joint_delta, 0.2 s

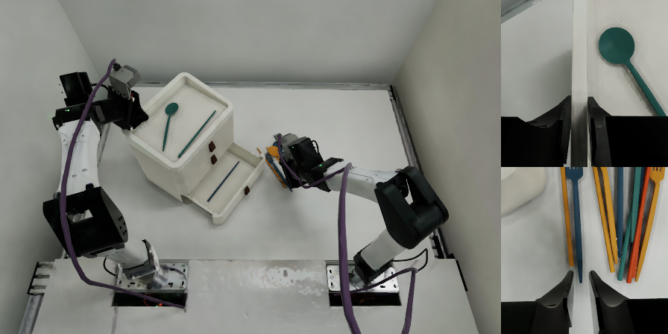R joints 35 92 46 -8 4 4, 303 -109 55, 52 26 -81, 47 -88 2, 14. L joints 19 85 79 -40 43 34, 392 333 267, 71 -48 -51, -55 -83 2, 16. Camera -182 37 964, 50 -1 -87, 0 -100 2

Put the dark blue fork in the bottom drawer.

R496510487525478491499 L500500500500500500484
